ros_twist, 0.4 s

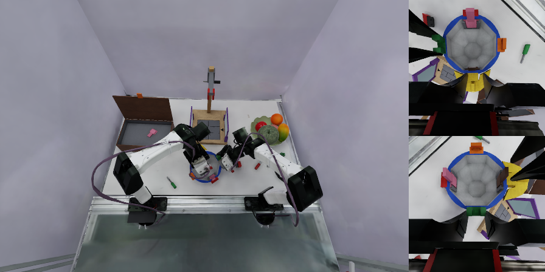R 219 -79 124, -10 74 -67, 67 55 50, 44. L 209 48 166, -13 -28 -95, -52 84 -17, 42. Camera -132 25 973, 50 -2 -87, -1 -100 2

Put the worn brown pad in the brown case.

right_twist: {linear: {x: 0.000, y: -0.001, z: 0.000}, angular: {x: 0.00, y: 0.00, z: 0.00}}
right_gripper: {position: 0.000}
left_twist: {linear: {x: 0.003, y: -0.006, z: -0.028}, angular: {x: 0.01, y: -0.01, z: 0.03}}
left_gripper: {position: 0.042}
